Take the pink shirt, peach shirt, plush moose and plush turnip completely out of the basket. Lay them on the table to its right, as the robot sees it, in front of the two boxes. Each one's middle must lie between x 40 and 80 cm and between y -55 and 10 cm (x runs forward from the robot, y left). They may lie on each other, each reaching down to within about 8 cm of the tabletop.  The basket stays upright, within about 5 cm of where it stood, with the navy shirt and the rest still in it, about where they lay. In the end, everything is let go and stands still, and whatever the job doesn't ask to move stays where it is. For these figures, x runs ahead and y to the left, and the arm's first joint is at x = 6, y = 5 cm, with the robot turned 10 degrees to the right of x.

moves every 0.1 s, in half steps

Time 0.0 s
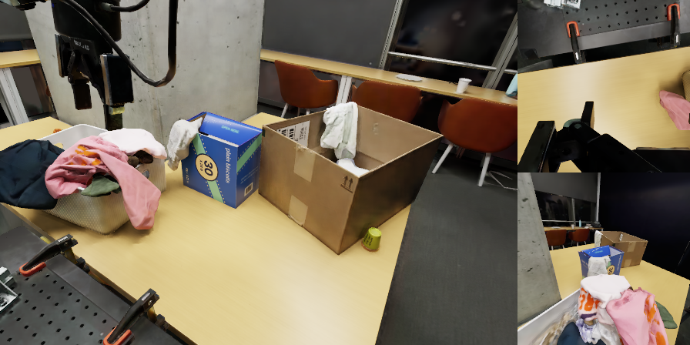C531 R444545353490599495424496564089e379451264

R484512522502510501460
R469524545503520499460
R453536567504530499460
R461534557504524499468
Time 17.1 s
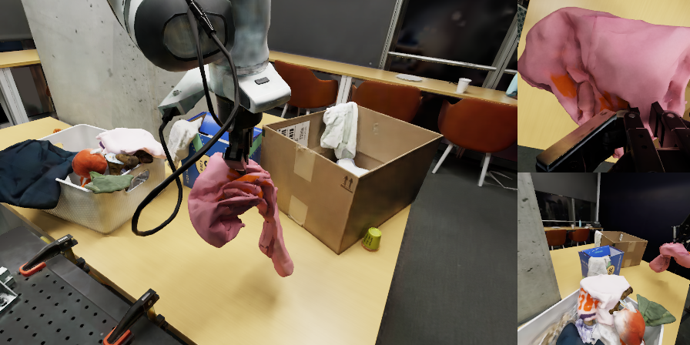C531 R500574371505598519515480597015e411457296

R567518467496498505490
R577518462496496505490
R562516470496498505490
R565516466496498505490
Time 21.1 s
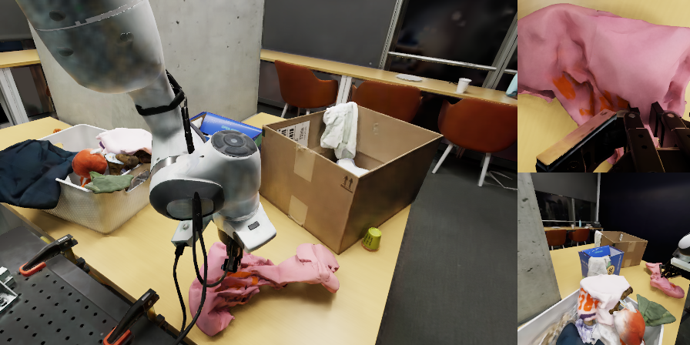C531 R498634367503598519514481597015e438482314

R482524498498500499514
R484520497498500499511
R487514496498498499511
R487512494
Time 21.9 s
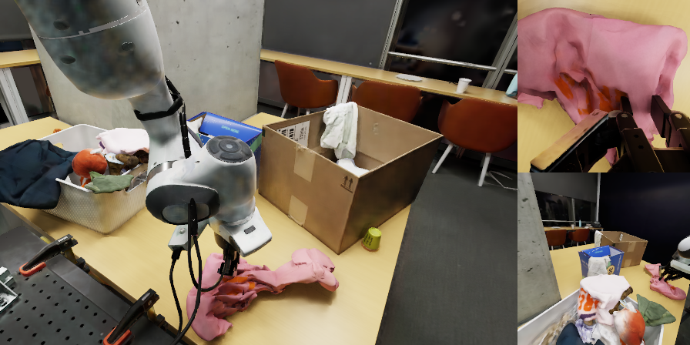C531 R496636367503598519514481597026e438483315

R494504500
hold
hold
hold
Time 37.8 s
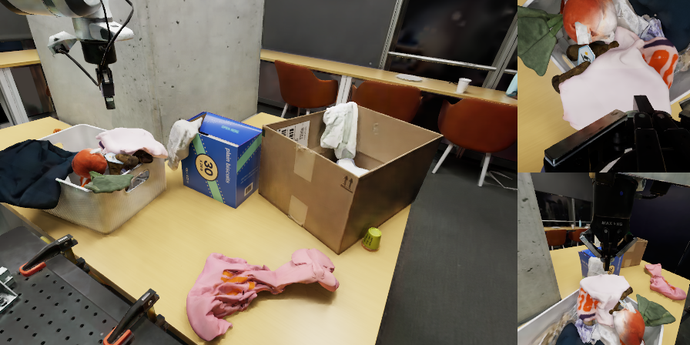C531 R403575448500600500451500587001e393474333

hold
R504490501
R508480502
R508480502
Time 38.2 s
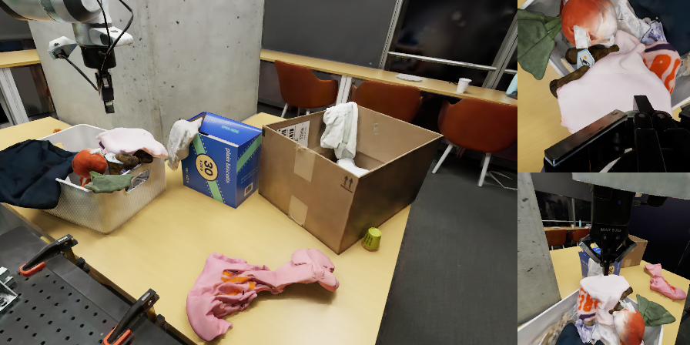C531 R402577448500600499450500587001e393474334

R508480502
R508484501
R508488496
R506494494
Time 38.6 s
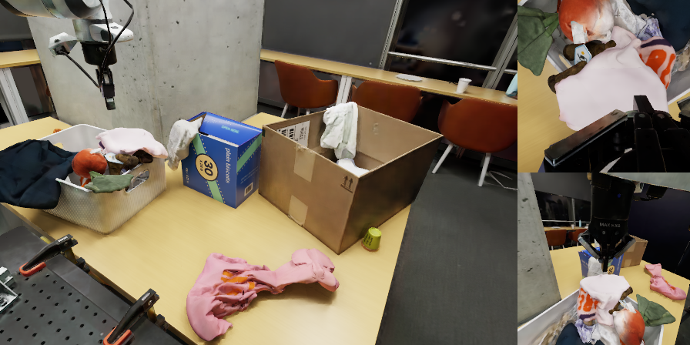C531 R403575449500600501451499587001e393474333

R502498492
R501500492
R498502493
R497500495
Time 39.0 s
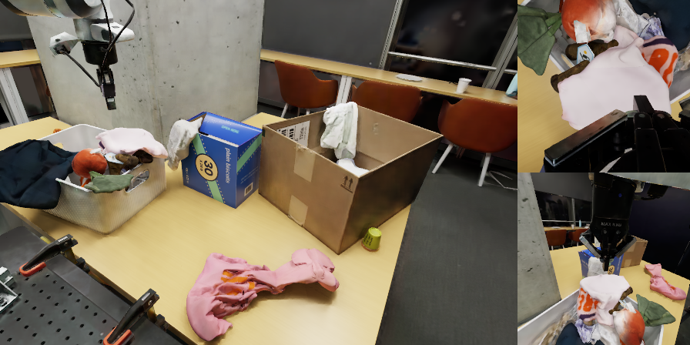C531 R403575448500600500451500587001e394474333

R497500497
hold
hold
hold
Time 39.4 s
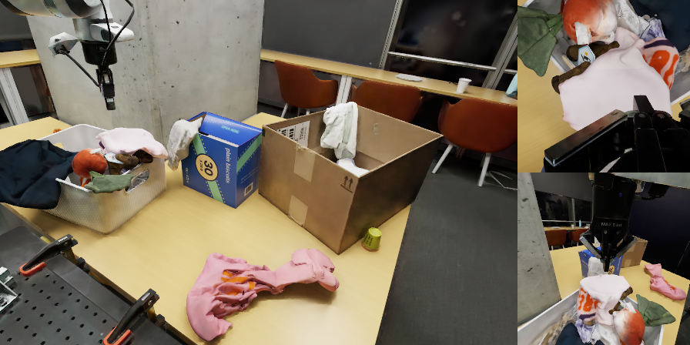C531 R403575448500600500451500587001e394474333

hold
hold
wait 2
R504512501500500500540
R504524506500500500540
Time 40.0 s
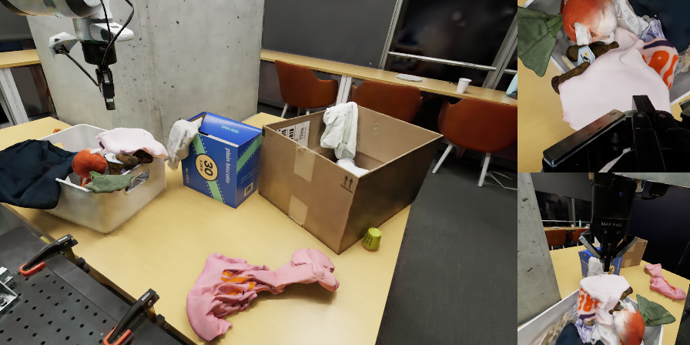C531 R403575448500600500451500587008e394474333

R504536508503500499540
R503548509503500499540
R504552514503500499540
R505552518504500499530
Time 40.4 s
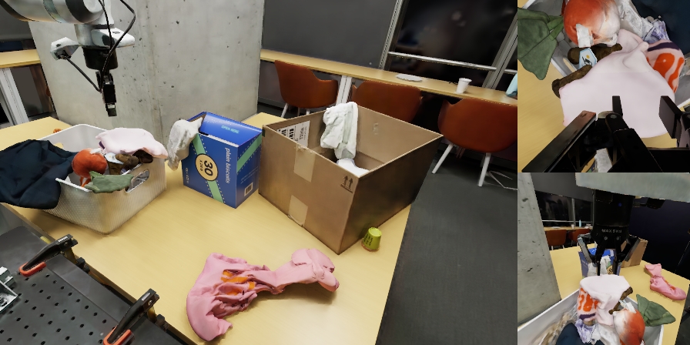C531 R403578447500600498451501587046e394475334

R506546521504500499521
R506536521505498497511
R506532521
R505530523507498498500
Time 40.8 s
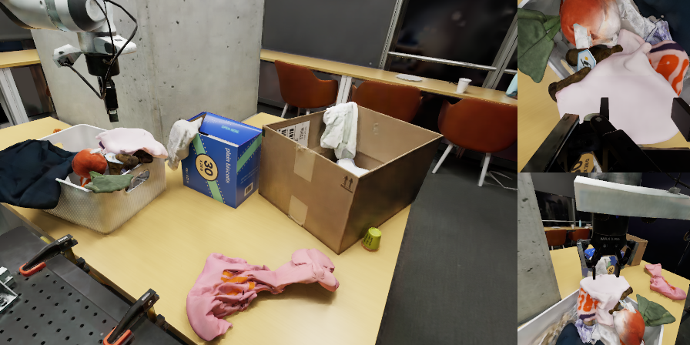C531 R403582448499600498451501587063e394476336

R507532523507498498500
R507534523505498497500
R506530521
R506526521
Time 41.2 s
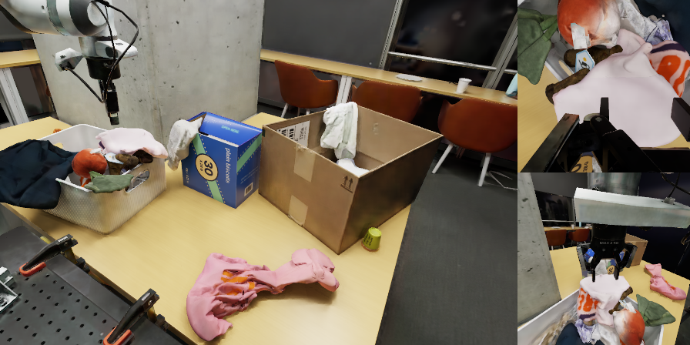C531 R403584448499600498451501587063e394477336

R507520523505498497500
R507516523507498498500
R507514523507498498500
R507514523507498498500
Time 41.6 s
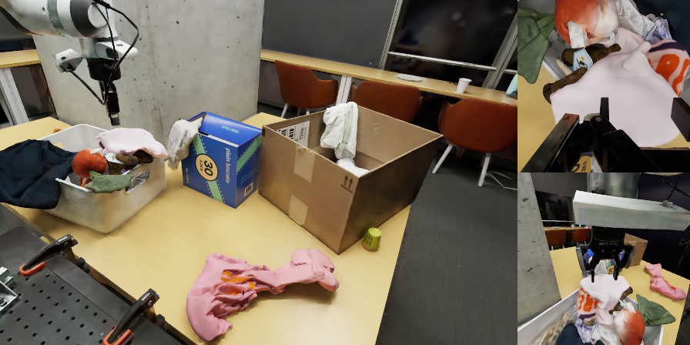C531 R403585449499600499451500587063e394478337

R507514519
R505512512
R504506508
R503502505
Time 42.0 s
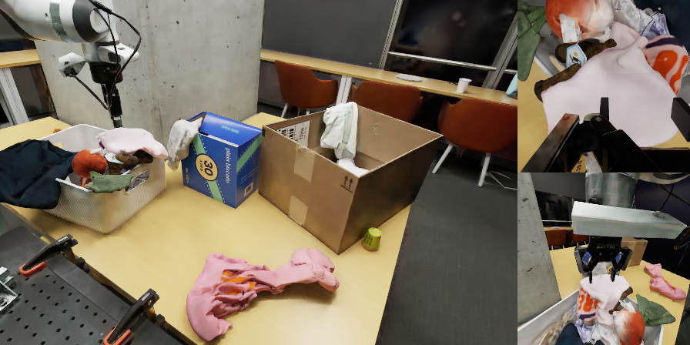C531 R404587451500600501450499587063e395479338

hold
R502496501
hold
R501498496
